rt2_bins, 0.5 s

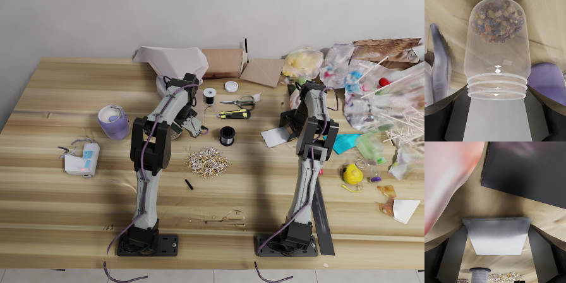R 473 -310 12, -1 3 -100, -95 -31 0, 77. L 475 197 112, 19 28 -94, -82 57 1, 66. Camera -165 36 926, 54 -2 -84, 0 -100 2

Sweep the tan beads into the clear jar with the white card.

0 109 142 147 129 130 139 78 85 114 150 128 130 117 108
